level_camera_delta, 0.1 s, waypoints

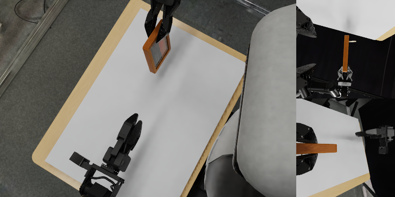R 20 786 348, -24 66 -71, -84 22 49, 21. L -31 822 94, 44 14 89, -16 -96 23, 60. Camera 1025, 0 98 19, 100 0 0

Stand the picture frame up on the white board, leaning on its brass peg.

R500517522497518495479 L500500500500500500501
